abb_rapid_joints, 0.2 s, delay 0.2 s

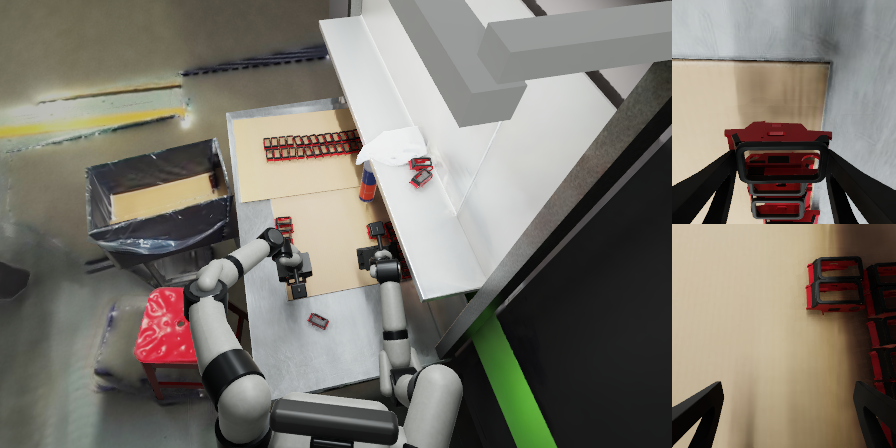R joints -3 -4 -12 -108 -18 71 -20, 576 -85 92, 62 21 -75, 31 -95 0, 82. L joints -64 30 -78 -62 -36 -38 -51, 476 154 62, 1 0 -100, -31 95 0, 55. Camera -87 8 1256, 55 2 -84, 8 -100 3
T_ROB_R: MoveAbsJ [-3.3,-4.1,-11.9,-108.2,-18.5,70.7,-20.1], vmax, fine, tool0;
T_ROB_R: g_MoveTo 81.6;
T_ROB_L: MoveAbsJ [-63.9,29.8,-78.4,-62.4,-36.2,-38.3,-50.7], vmax, fine, tool0;
T_ROB_L: g_MoveTo 54.9;

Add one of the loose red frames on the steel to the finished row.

T_ROB_R: g_MoveTo 82.1;
T_ROB_L: MoveAbsJ [-62.9,28.6,-77.5,-60.8,-37.7,-39.1,-50.2], vmax, fine, tool0;
T_ROB_L: g_MoveTo 50.7;
